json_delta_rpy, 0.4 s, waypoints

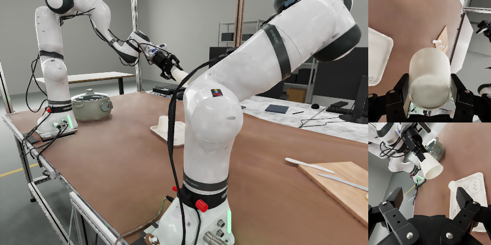R 562 -168 385, -33 90 -27, 63 0 -78, 88. L 473 53 327, 14 -86 -50, 23 -46 86, 61. Camera -379 -819 469, 68 66 -33, 70 -72 0

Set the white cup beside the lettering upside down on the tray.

{"right": {"position": {"x": -7.3, "y": -151.5, "z": -63.9}, "rotation": {"roll": -18.7, "pitch": -12.8, "yaw": 13.1}}, "left": {"position": {"x": -55.7, "y": -48.8, "z": -81.2}, "rotation": {"roll": 28.2, "pitch": 2.5, "yaw": -5.1}, "grip": 0.24}}
